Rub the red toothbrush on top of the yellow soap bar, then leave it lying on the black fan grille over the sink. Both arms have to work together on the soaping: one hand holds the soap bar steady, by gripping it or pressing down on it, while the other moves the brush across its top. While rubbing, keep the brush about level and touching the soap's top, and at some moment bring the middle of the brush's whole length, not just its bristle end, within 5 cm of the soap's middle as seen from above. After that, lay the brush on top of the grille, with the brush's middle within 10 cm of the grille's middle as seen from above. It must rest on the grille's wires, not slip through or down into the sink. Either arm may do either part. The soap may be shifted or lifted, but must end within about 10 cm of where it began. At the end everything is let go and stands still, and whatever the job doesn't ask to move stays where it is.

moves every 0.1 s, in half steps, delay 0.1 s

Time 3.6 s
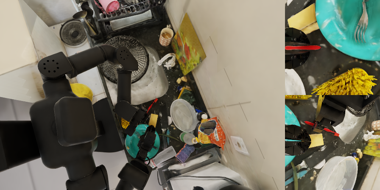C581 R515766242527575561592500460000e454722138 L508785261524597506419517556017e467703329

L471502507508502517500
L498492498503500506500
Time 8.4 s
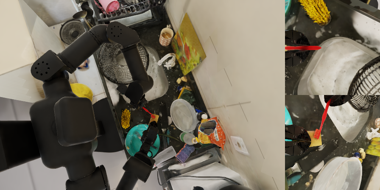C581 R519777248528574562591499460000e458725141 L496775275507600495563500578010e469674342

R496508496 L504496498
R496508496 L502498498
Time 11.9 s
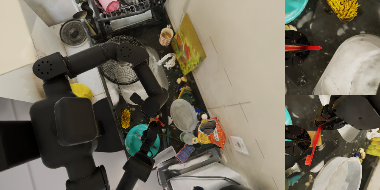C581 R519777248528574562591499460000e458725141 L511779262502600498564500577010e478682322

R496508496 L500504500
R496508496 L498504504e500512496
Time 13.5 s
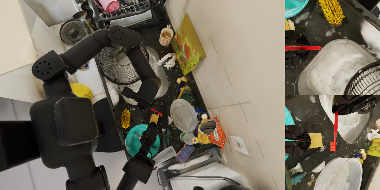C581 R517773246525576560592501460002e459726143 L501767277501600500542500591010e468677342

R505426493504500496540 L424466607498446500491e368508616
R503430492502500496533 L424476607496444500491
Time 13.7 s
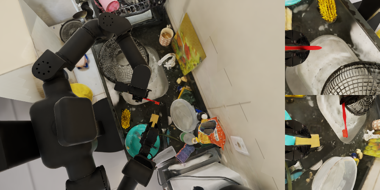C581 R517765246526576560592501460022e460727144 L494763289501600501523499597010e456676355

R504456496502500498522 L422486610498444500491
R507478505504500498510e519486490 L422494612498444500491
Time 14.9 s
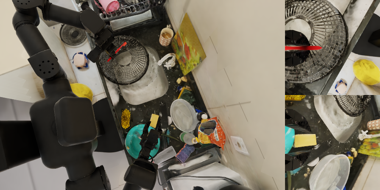C581 R517758246526574562592501460049e466721140 L450764355500600499423501564010e375669365

R503502494 L488522519
L495510509
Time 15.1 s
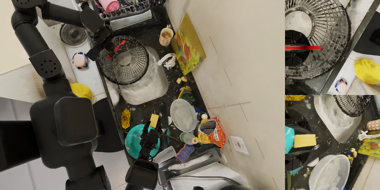C581 R518758245526575561592500460049e467719138 L448766357500600499423500564010e374669365

hold
Re513480486
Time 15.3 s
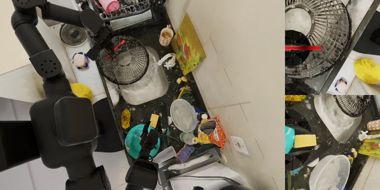C581 R517758245526575561592500460049e468718138 L448767358499600499423500563010e374669365

Re513482488
hold
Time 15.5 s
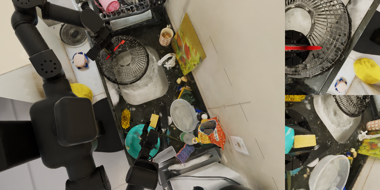C581 R517758245526575561592501460049e468718137 L448767358499600499423500563010e374669365

hold
hold
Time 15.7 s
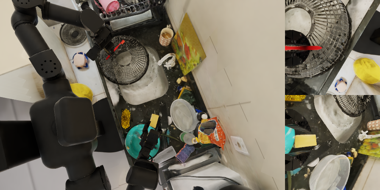C581 R517758245526575561592500460049e469717137 L448767358499600499423500563010e374669365

hold
hold
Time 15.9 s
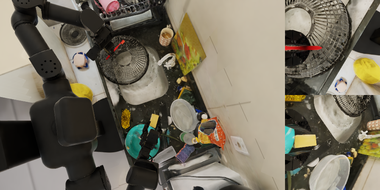C581 R517758245526575561592501460049e469717137 L448767358499600499423500563010e374669365

hold
hold
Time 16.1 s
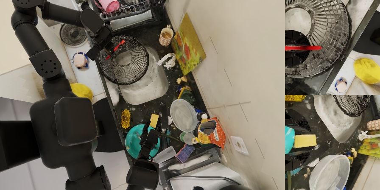C581 R517758245526575561592501460049e469717137 L448767358500600499423500563010e374669365

L502498500500500500514
L502498500500500500510
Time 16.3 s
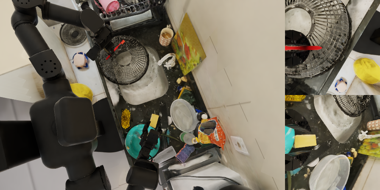C581 R517758245526575561592501460049e469717136 L448767358500600499423500564010e374669365

L500488500500500500515
L500476498500500500510
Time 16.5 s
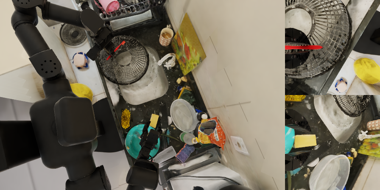C581 R517758245526575561592501460049e469717136 L448767358500600499423500564018e374669365

L500444500500500500520
L500418500500500500516
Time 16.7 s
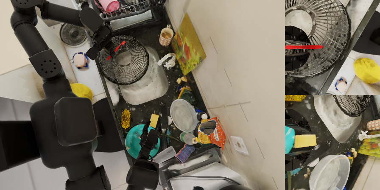C581 R517758245526575561592501460049e469717136 L448763358499600499423500564026e373668364

L504414504502500498521
L504422504502500498515
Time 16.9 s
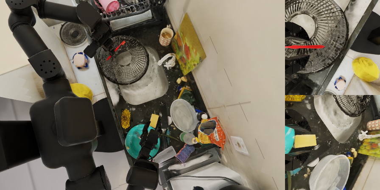C581 R517758245526575561592501460049e469717136 L447755358498600499423500564038e371667363

L504456502502500498509
L504486502
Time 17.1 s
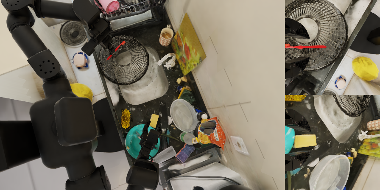C581 R517758245526575561592501460049e469717136 L448748358499600499423500564048e370667362

hold
hold
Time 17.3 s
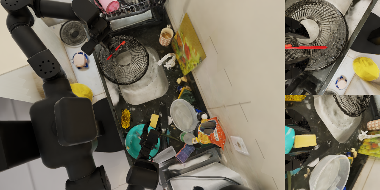C581 R517758245526575561592501460049e469717136 L448747358499600499423500564049e370666362

hold
hold
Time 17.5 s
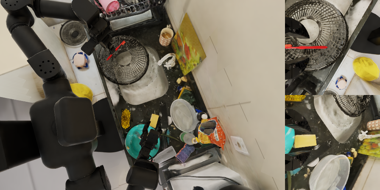C581 R517758245526575561592501460049e469717136 L448747358499600499423500564049e370666362

hold
hold
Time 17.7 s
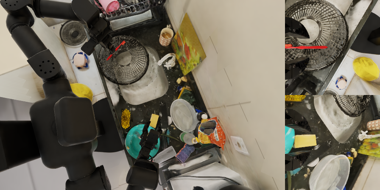C581 R517758245526575561592501460049e469717136 L448747358499600499423500564049e370666362

hold
hold
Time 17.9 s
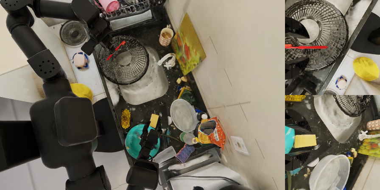C581 R517758245526575561592501460049e469717136 L448747358499600499423500564049e370666362

hold
hold
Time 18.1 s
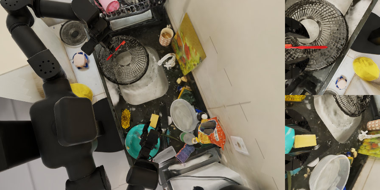C581 R517758245526575561592501460049e469717136 L448747358499600499423500564049e370666362

hold
hold
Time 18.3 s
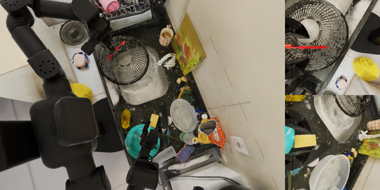C581 R517758245526575561592501460049e469717136 L448747358499600499423500564049e370666362

done
